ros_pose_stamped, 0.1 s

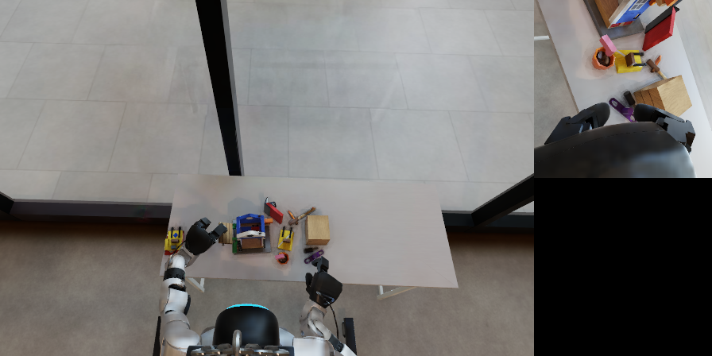R 226 -184 108, 63 25 -73, 77 -36 53, 28, tips -20 69 129, -21 103 123, -51 43 53. L 356 101 96, 55 -61 -57, 17 -58 79, 12, tips 19 73 123, 13 85 122, 47 33 51. Camera 31 -30 1110, 45 -1 -89, 0 -100 2
right_pose: {position: {x: 0.2264, y: -0.1839, z: 0.1076}, orientation: {x: 0.746, y: 0.557, z: 0.352, w: 0.094}}
right_gripper: {position: 0.0279}
right_thumb: {thumb_x: -0.0204, thumb_y: 0.0693, thumb_z: 0.1292}
right_index: {index_x: -0.0212, index_y: 0.1029, index_z: 0.1232}
right_middle: {middle_x: -0.0507, middle_y: 0.0427, middle_z: 0.0532}
left_pose: {position: {x: 0.3559, y: 0.1015, z: 0.0957}, orientation: {x: 0.862, y: 0.202, z: 0.223, w: 0.409}}
left_gripper: {position: 0.0116}
left_thumb: {thumb_x: 0.0189, thumb_y: 0.0727, thumb_z: 0.1234}
left_index: {index_x: 0.0133, index_y: 0.0851, index_z: 0.1218}
left_middle: {middle_x: 0.0472, middle_y: 0.0332, middle_z: 0.0508}

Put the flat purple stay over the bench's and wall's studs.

right_pose: {position: {x: 0.2311, y: -0.1981, z: 0.0954}, orientation: {x: 0.803, y: 0.479, z: 0.351, w: 0.049}}
right_gripper: {position: 0.0339}
right_thumb: {thumb_x: -0.0204, thumb_y: 0.0699, thumb_z: 0.1291}
right_index: {index_x: -0.0211, index_y: 0.1026, index_z: 0.1231}
left_pose: {position: {x: 0.3561, y: 0.1014, z: 0.0959}, orientation: {x: 0.862, y: 0.202, z: 0.223, w: 0.409}}
left_gripper: {position: 0.0132}
left_thumb: {thumb_x: 0.0188, thumb_y: 0.0730, thumb_z: 0.1233}
left_index: {index_x: 0.0132, index_y: 0.0848, index_z: 0.1217}
